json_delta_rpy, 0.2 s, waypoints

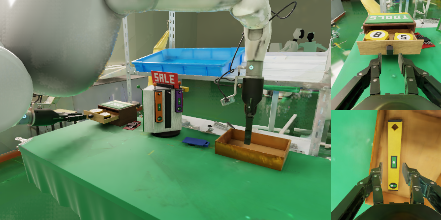R 404 -399 70, -10 -3 -99, 98 16 -10, 38. L 255 350 83, 97 -8 -24, -9 -100 -1, 33. Camera -435 -534 422, 82 49 -28, 51 -86 0

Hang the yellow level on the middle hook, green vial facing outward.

{"right": {"position": {"x": 1.1, "y": -0.4, "z": -5.8}, "rotation": {"roll": 0.0, "pitch": -0.1, "yaw": 0.0}}, "left": {"position": {"x": 0.2, "y": 0.1, "z": 0.1}, "grip": 0.36}}
